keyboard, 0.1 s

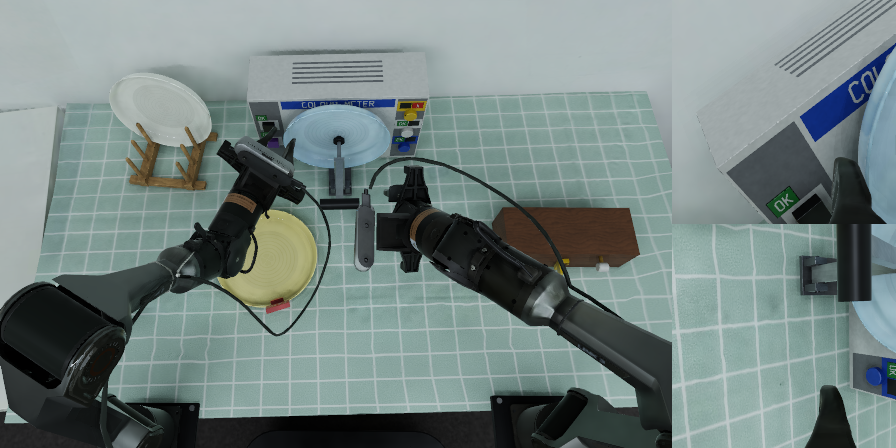R 67 668 300, -28 76 59, 3 -61 79, 39. L -103 676 423, 33 18 93, 80 46 -38, 28. Camera 858, -2 92 38, 100 2 0

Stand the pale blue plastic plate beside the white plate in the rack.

R> a11 f4 w3 L> d2 f1 w5
